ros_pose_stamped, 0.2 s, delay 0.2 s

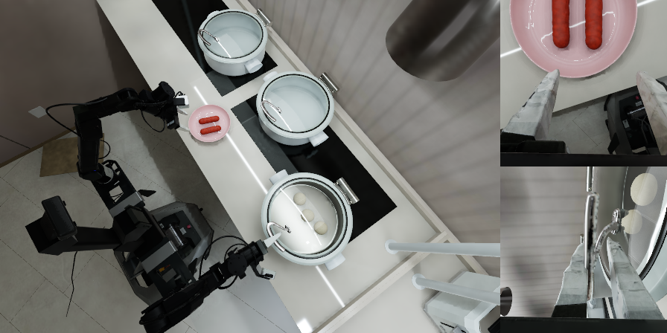R 458 -378 170, 99 -11 -11, -11 1 -99, 20. L 452 205 135, 46 -20 -86, -41 -91 -1, 70. Camera 371 -336 1009, 19 24 -95, 79 -61 0
right_pose: {position: {x: 0.4581, y: -0.3782, z: 0.1699}, orientation: {x: -0.498, y: 0.554, z: -0.498, w: 0.444}}
right_gripper: {position: 0.0202}
left_pose: {position: {x: 0.4518, y: 0.2050, z: 0.1353}, orientation: {x: 0.944, y: -0.201, z: 0.257, w: 0.052}}
left_gripper: {position: 0.0704}

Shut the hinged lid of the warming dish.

right_pose: {position: {x: 0.4531, y: -0.3758, z: 0.1722}, orientation: {x: -0.503, y: 0.561, z: -0.491, w: 0.437}}
right_gripper: {position: 0.0336}
left_pose: {position: {x: 0.4518, y: 0.2048, z: 0.1353}, orientation: {x: 0.944, y: -0.201, z: 0.257, w: 0.052}}
left_gripper: {position: 0.0705}
